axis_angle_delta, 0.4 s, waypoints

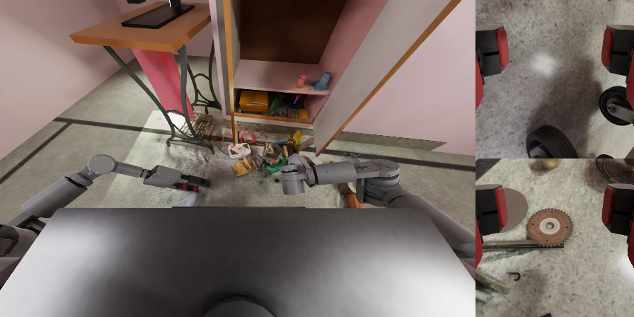R 530 -494 171, 32 -67 -67, -91 -42 -1, 106. L 427 223 158, 6 -69 -73, -6 -73 68, 106. Base. Camera 139 1 931, 54 0 -84, 0 -100 0

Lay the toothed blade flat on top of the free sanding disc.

right position: 0.0 0.0 0.0
left position: 0.0 -0.1 0.0; rotation: -0.51 -0.57 -0.65 0.4
base: 1.5 1.2 0.0
